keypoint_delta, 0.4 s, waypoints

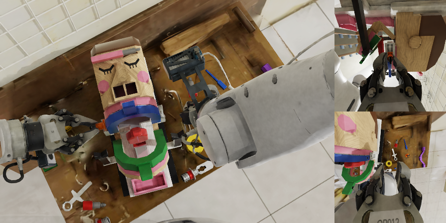R 62 847 243, -16 88 44, 92 -3 40, 32. L -152 910 208, 88 41 23, -25 -1 97, 13. Camera 1114, 0 97 26, 100 0 0

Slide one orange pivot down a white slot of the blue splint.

R500500500496500498504500502 L500506500503502487496502513
